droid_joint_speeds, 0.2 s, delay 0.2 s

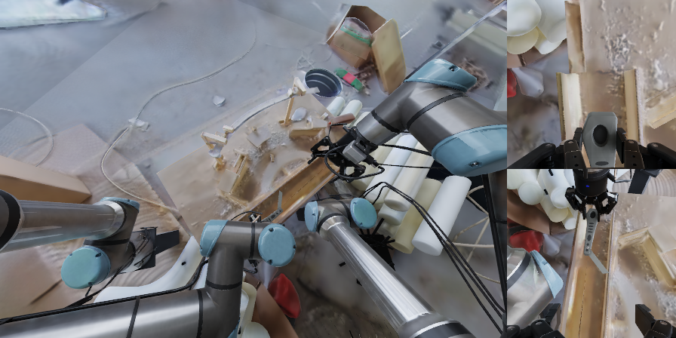R joints 85 -128 115 -61 -75 49, 165 -286 325, -23 28 -93, 82 56 -3, 88. L joints -14 -79 107 -118 -89 -38, 5 -70 145, 1 -1 -100, 91 41 1, 43. Camera 74 -3 765, 29 -13 -95, -17 -98 9

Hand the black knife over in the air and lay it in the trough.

[0.00, 0.00, 0.00, 0.00, 0.00, 0.00, 0.00, 0.01, 0.01, -0.02, 0.02, -0.01, -0.01, 0.98]
